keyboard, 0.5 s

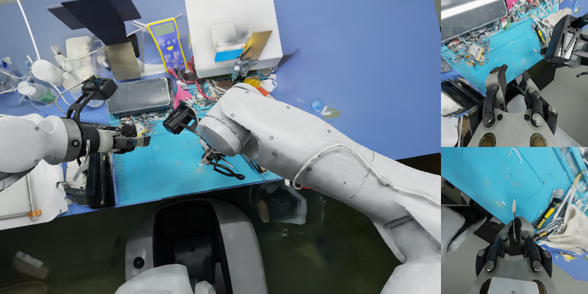R -17 640 17, -17 97 -18, 59 24 77, 4. L -181 570 42, 53 85 8, 85 -52 -14, 28. Camera 711, 0 100 4, 100 0 0

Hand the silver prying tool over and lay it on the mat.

R> a53 r22 w11 k11 e13 j11 x4 L> d26 r5 s37 k4 q17 l7 x1
